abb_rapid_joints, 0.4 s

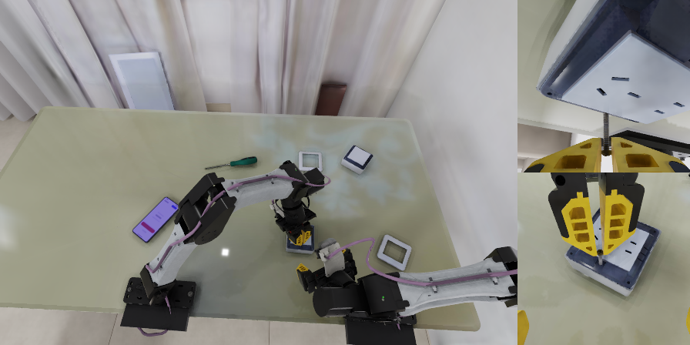R joints 99 47 24 -43 48 59, 97 -132 108, 69 38 -62, 48 -88 0, 93. L joints -56 128 103 -67 33 -90, 163 -89 70, -47 -28 -83, 56 -83 -4, 6. Camera -128 18 895, 54 4 -84, 7 -100 0
T_ROB_R: MoveAbsJ [98.6,46.6,23.6,-43.3,48.0,59.5], vmax, fine, tool0;
T_ROB_R: g_MoveTo 93.0;
T_ROB_L: MoveAbsJ [-55.6,128.1,102.8,-66.9,33.3,-89.8], vmax, fine, tool0;
T_ROB_L: g_MoveTo 5.7;

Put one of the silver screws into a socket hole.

T_ROB_R: g_MoveTo 94.4;
T_ROB_L: MoveAbsJ [-55.4,128.1,101.4,-65.2,33.6,-89.9], vmax, fine, tool0;
T_ROB_L: g_MoveTo 0.0;
